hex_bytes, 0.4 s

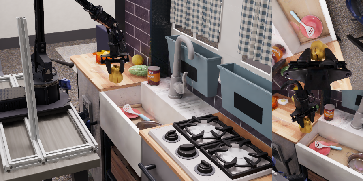R -70 486 1280, 6 100 1, -100 6 -5, 32. Camera 697, 0 41 91, 100 0 0

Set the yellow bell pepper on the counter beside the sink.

5D48FA83D80D7E9A53FFF
